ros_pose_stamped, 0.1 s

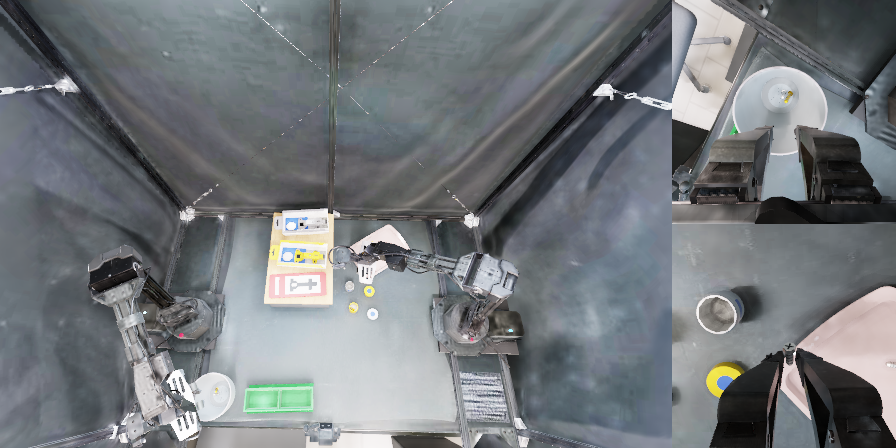R 185 -115 50, 4 19 -98, 99 -10 2, 7. L -226 350 173, 2 1 -100, 87 50 2, 19. Camera -164 1 1135, 44 -2 -90, 1 -100 3
right_pose: {position: {x: 0.1851, y: -0.1153, z: 0.0500}, orientation: {x: -0.738, y: -0.668, z: -0.078, w: 0.056}}
right_gripper: {position: 0.0070}
left_pose: {position: {x: -0.2261, y: 0.3500, z: 0.1728}, orientation: {x: 0.500, y: 0.866, z: 0.008, w: 0.008}}
left_gripper: {position: 0.0191}

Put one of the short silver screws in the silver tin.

right_pose: {position: {x: 0.1618, y: -0.0981, z: 0.0589}, orientation: {x: -0.734, y: -0.667, z: -0.101, w: 0.077}}
right_gripper: {position: 0.0000}
left_pose: {position: {x: -0.2260, y: 0.3499, z: 0.1726}, orientation: {x: 0.499, y: 0.866, z: 0.007, w: 0.008}}
left_gripper: {position: 0.0203}
